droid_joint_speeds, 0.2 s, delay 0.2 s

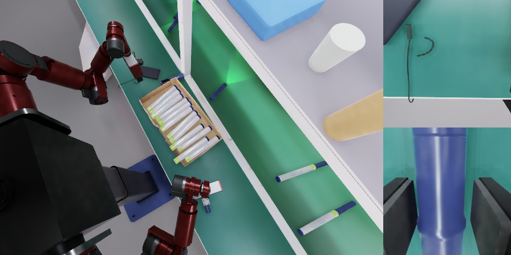R joints 136 -104 46 69 22 -115 -29, 381 -234 21, -1 -8 -100, -98 20 -1, 32. L joints -114 -89 105 -116 -12 138 -24, 376 437 114, 0 -2 -100, 3 -100 2, 78. Camera 344 -169 940, 16 25 -96, 87 -49 2

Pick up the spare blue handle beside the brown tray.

[0.00, 0.00, 0.00, 0.00, 0.00, 0.00, 0.00, 0.79, 0.00, 0.00, 0.00, 0.00, 0.00, 0.00, 0.00, 0.00]
